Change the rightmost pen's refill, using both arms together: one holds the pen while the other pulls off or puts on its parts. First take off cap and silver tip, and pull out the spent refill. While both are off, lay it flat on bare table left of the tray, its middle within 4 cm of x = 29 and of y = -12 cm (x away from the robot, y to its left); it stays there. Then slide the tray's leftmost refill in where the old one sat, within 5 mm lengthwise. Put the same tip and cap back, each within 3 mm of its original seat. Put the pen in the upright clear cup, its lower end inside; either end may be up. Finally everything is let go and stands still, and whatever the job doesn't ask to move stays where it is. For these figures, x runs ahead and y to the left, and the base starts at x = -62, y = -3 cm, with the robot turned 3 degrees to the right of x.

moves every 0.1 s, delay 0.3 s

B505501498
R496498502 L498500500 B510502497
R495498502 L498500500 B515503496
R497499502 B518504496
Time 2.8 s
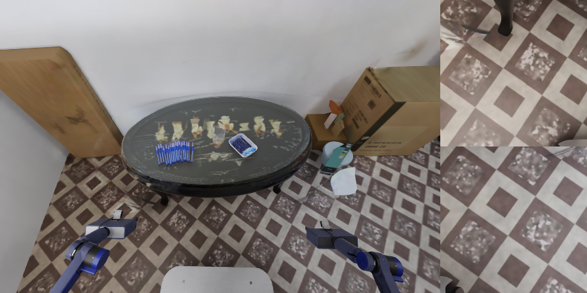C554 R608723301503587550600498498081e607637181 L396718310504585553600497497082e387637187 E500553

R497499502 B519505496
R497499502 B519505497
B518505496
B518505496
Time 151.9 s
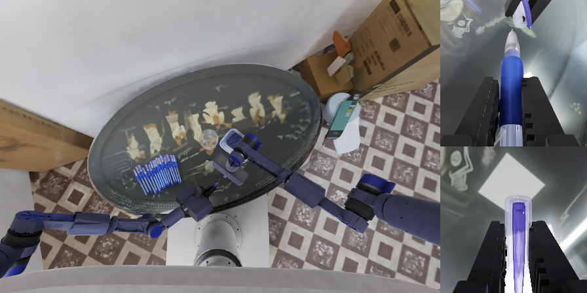C578 R507721264491599489579500439009e588627232 L494719250571545554570451448010e377628222 E500576

R496498500
R497498500499500501491
R498499500
R498500499
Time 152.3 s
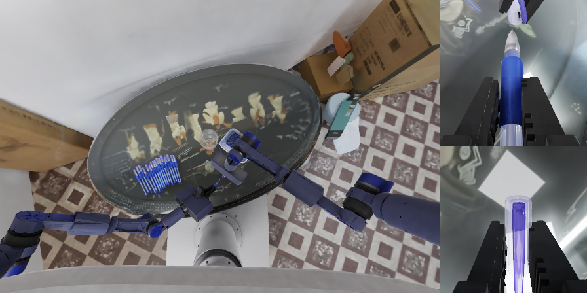C578 R506721264491599488579500439009e587627233 L494719250571545554570451448010e377628222 E500576

R498500498
R499500498
R499500498
R499500498
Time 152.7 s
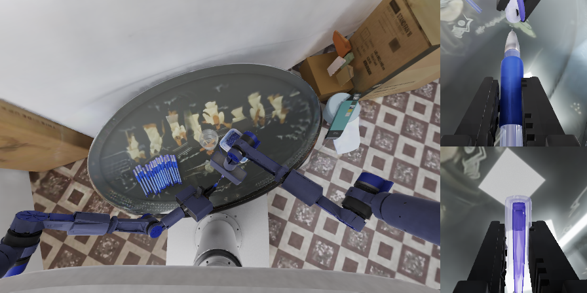C578 R505720264491599487579500439009e586627233 L494719250571545554570451448010e377628222 E500576

R498501498
R498501498
R498500498
R499500498
R499500498
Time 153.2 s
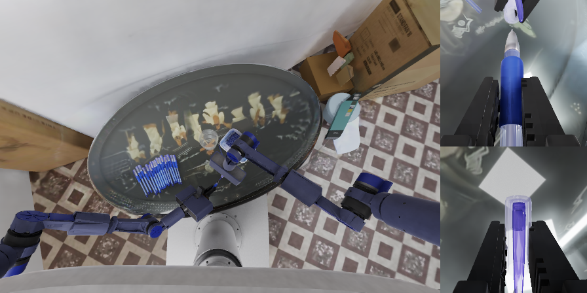C578 R504720264491599487579500439009e586627233 L494719250571545554570451448010e377628222 E500576

R499500498
R499500498
hold
hold
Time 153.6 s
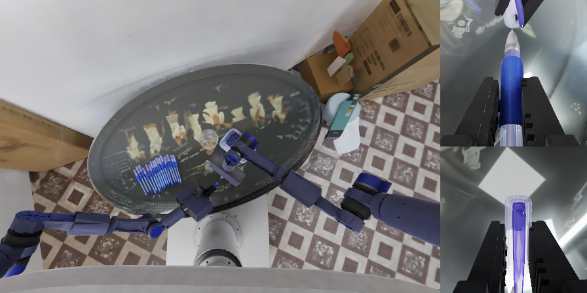C578 R504720263491599487579499439009e585627232 L494719250571545554570451448010e377628222 E500576

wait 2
R499500498
R497500497
R497500497
R497500497
R498500498
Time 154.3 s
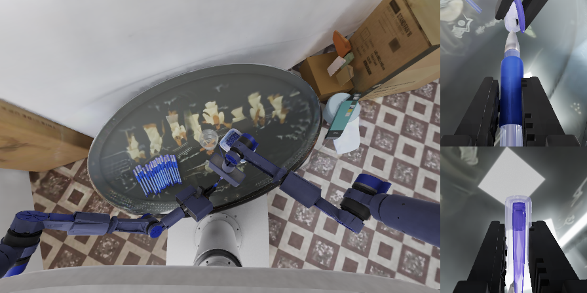C578 R503720262491599487579499439009e585627232 L494719250571545554570451448010e377628222 E500576

R499500498
R498500498
R498500498
R498500498
